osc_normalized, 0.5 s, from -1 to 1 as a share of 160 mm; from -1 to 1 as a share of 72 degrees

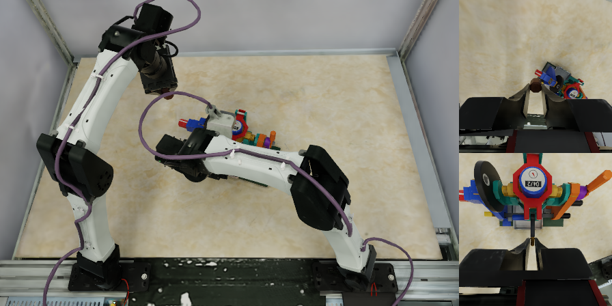R 265 21 122, 64 -26 -72, -32 -95 6, 12. L 419 158 239, 49 1 -87, 19 -98 9, 26. Camera -167 -35 953, 49 4 -87, 1 -100 -4

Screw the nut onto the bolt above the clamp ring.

[0.021, -0.012, 0.014, 0.002, 0.004, -0.006, 0.83, 0.000, 0.000, 0.000, 0.000, 0.000, 0.000, 1.00]
